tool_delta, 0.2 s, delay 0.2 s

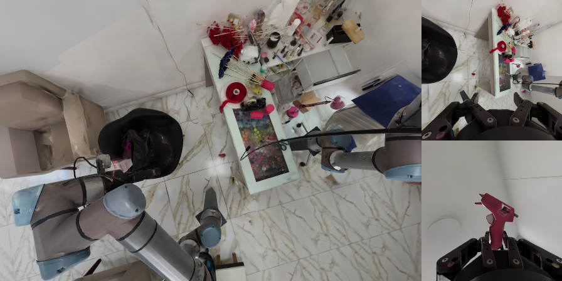R 297 -24 39, -75 -65 9, -55 70 46, 37. L -221 580 -62, 56 82 14, 80 -58 19, 88. Camera 1114, 0 99 10, 100 0 0

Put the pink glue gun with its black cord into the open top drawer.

R629602524475516445463 L500500500500500500499
